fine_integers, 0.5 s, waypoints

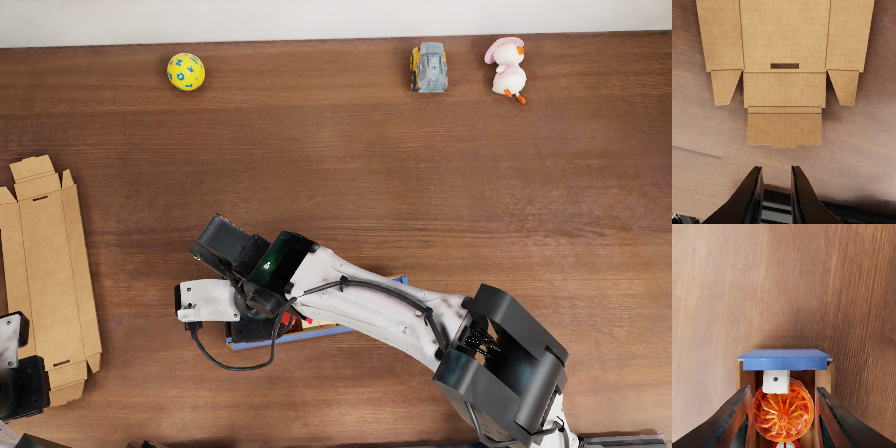R 214 163 83, -6 40 -92, 99 13 -1, 37. L 119 431 91, 10 3 -99, 26 -97 0, 17. Camera 33 30 896, 37 -1 -93, -3 -100 0
21437,16311,8309,-18531,-21023,-3831,3680,11925,43105,9115,-30930,-4066,-1563,1701

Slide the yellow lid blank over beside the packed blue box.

27604,14274,10566,-18273,-20843,-4259,5036,11927,43107,9115,-30913,-4048,-1571,9195
